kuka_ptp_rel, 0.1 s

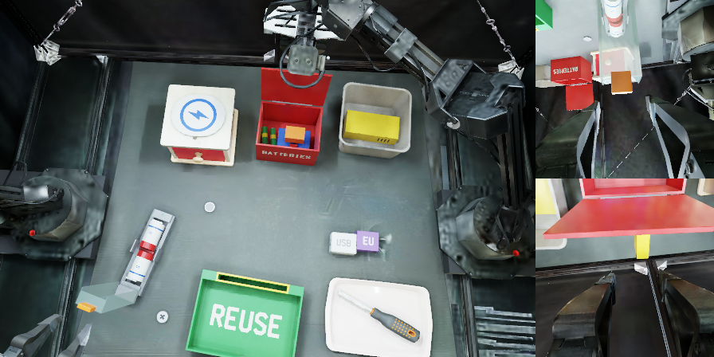R joints -36 36 -48 -3 100 -121, 315 -44 214, 5 0 -100, 8 100 0, 39. L joints -77 12 6 27 118 32, -221 316 223, 77 -24 -59, 30 96 0, 44. Camera -182 12 923, 30 0 -95, 4 -100 1

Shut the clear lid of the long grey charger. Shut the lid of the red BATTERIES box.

R: GRIP(40.9)
L: GRIP(44.3)
